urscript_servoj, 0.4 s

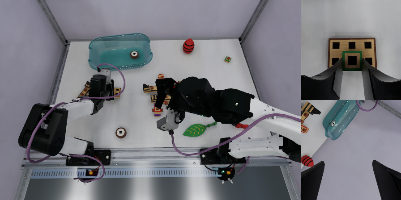R joints 70 61 69 -44 15 -101, 181 -34 321, 50 65 -57, 3 64 76, 83. L joints -16 80 28 13 -9 -8, 334 235 48, 78 -6 -62, -6 -100 2, 31. Camera -165 17 872, 48 0 -88, -1 -100 -1
servoj([1.2169, 1.0666, 1.1974, -0.7639, 0.2577, -1.7706]) # right
rq_move(10) # right
servoj([-0.2781, 1.4000, 0.4891, 0.2272, -0.1555, -0.1477]) # left
rq_move(164) # left

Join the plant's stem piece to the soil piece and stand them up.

servoj([1.2197, 1.0677, 1.1885, -0.7720, 0.2661, -1.7490]) # right
rq_move(7) # right
servoj([-0.2685, 1.4948, 0.4316, 0.5252, -0.2275, -0.1244]) # left
rq_move(202) # left
